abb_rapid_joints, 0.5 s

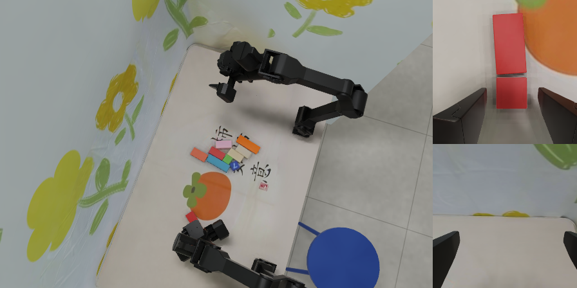R joints 1 70 74 -43 0 0, 355 -278 294, 77 1 -63, 1 -100 -1, 86. L joints -3 77 39 -36 13 37, 254 228 49, 26 -24 -94, -67 -74 0, 43. Camera 204 155 1316, 7 -20 -98, -95 -31 -1
T_ROB_R: MoveAbsJ [0.5,69.8,74.0,-43.4,-0.2,0.0], vmax, fine, tool0;
T_ROB_R: g_MoveTo 86.0;
T_ROB_L: MoveAbsJ [-3.3,76.9,39.3,-36.1,12.7,37.2], vmax, fine, tool0;
T_ROB_L: g_MoveTo 43.0;

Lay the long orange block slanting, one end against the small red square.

T_ROB_L: MoveAbsJ [-4.6,77.9,41.2,-37.1,12.1,35.6], vmax, fine, tool0;
T_ROB_L: g_MoveTo 43.6;
